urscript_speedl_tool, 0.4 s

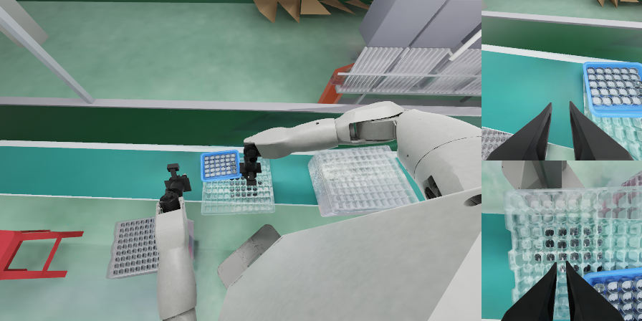R 40 818 298, 1 94 -35, -100 0 -1, 14. L -286 764 296, -11 64 76, 99 1 14, 28. Base. Head -38 63. Camera 900, -1 90 45, 100 1 0

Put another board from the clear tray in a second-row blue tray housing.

speedl(in_tool([0.078, -0.057, 0.036, 0.00, 0.01, -0.04]), a=5) # right
rq_move(217) # right
speedl(in_tool([-0.025, -0.078, -0.040, 0.00, -0.02, 0.01]), a=5) # left
rq_move(170) # left
set_base([0.000, 0.000, 0.000])
set_head([0.00, 0.00])
